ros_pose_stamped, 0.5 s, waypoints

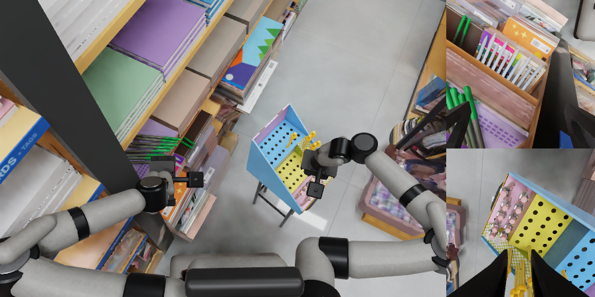R 348 -260 228, -1 0 -100, 30 95 0, 22. L 304 186 297, 29 2 -96, -96 0 -29, 89. Camera -43 41 1259, 42 -2 -91, -2 -100 1
right_pose: {position: {x: 0.3484, y: -0.2603, z: 0.2278}, orientation: {x: -0.152, y: -0.988, z: 0.001, w: 0.005}}
right_gripper: {position: 0.0220}
left_pose: {position: {x: 0.3041, y: 0.1857, z: 0.2973}, orientation: {x: -0.701, y: 0.698, z: -0.095, w: 0.111}}
left_gripper: {position: 0.0892}

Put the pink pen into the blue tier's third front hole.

right_pose: {position: {x: 0.3116, y: -0.2740, z: 0.1862}, orientation: {x: -0.147, y: -0.989, z: -0.001, w: 0.001}}
right_gripper: {position: 0.0226}
